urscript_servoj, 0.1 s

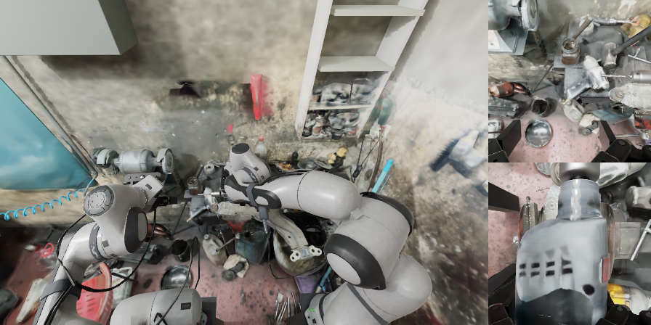R joints 35 6 2 -117 -1 123 -51, 458 39 253, 1 0 -100, 100 -4 1, 83. L joints 5 -64 6 -161 1 126 7, 351 362 414, 50 0 -87, 2 -100 2, 88. Camera -57 32 1088, 67 0 -74, -3 -100 -2
servoj([0.6028, 0.1119, 0.0413, -2.0391, -0.0164, 2.1532, -0.8898]) # right
rq_move(15) # right
servoj([0.0926, -1.1197, 0.1062, -2.8116, 0.0110, 2.2076, 0.1246]) # left
rq_move(1) # left

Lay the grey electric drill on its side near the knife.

servoj([0.6014, 0.1319, 0.0419, -2.0326, -0.0088, 2.1592, -0.9014]) # right
rq_move(132) # right
